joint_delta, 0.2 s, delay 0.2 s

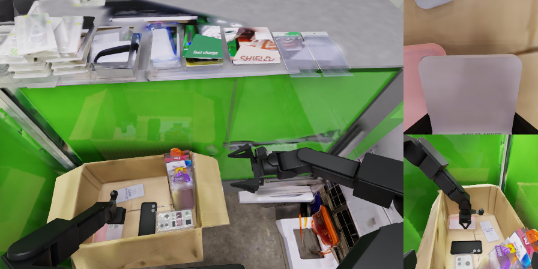R joints 71 130 -52 -102 -80 37 -19, 393 -89 490, 5 98 -21, 100 -5 -2, 99. L joints 49 -52 -96 72 92 17 -44, 370 400 46, -1 0 -100, -4 -100 1, 67. Camera 92 50 1140, 56 -6 -83, -6 -100 3

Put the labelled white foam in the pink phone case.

L496485511482517493506495
